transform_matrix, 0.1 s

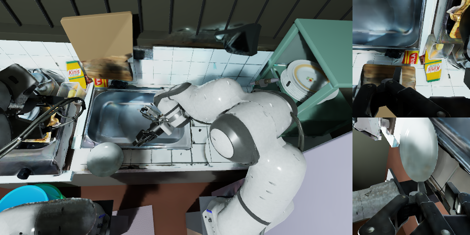R 325 103 190, -42 75 -52, 24 -46 -86, 35. L 352 369 516, 51 2 -86, -3 100 1, 88. Camera 1 -3 1054, 48 -10 -87, -4 -100 9
right matrix: 0.876 0.244 -0.416 0.325 0.482 -0.457 0.748 0.103 -0.008 -0.856 -0.517 0.190; gripper: 0.035
left matrix: -0.857 -0.028 0.515 0.352 -0.020 1.000 0.021 0.369 -0.515 0.007 -0.857 0.516; gripper: 0.088

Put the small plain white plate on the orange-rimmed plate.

right matrix: 0.926 0.202 -0.318 0.307 0.376 -0.505 0.777 0.123 -0.004 -0.839 -0.544 0.178
left gripper: 0.089
